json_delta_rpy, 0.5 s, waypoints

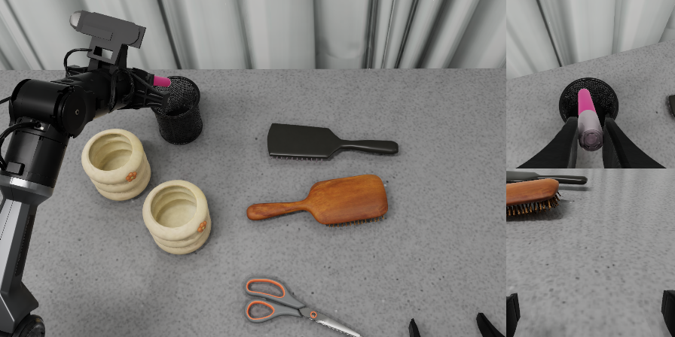R 172 -296 41, 94 10 -33, 10 -99 0, 100. L 489 167 241, 70 -23 -68, -33 -95 -1, 16. Camera -1 -4 861, 48 1 -88, 0 -100 -1

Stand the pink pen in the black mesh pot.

{"right": {"position": {"x": 0.0, "y": 0.0, "z": 0.1}}, "left": {"position": {"x": 24.2, "y": -11.1, "z": -66.3}, "rotation": {"roll": -0.4, "pitch": 7.0, "yaw": -2.0}, "grip": 0.00}}
